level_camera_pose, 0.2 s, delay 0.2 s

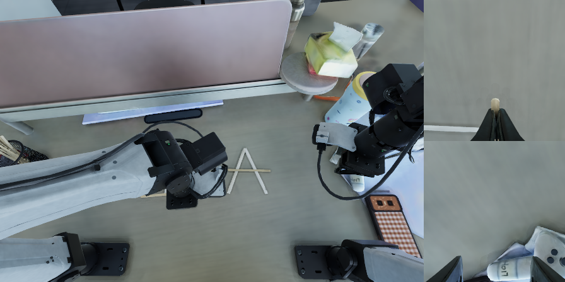R 313 430 156, 0 100 -1, 37 1 93, 49. L -71 499 98, -1 100 1, 9 1 -100, 4. Camera 554, 0 90 44, 100 1 0
R578607289500600499537501593049 L482625274499600501509501400004

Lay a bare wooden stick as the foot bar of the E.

R578607289500600499537501593050 L494634273498600500500500400000
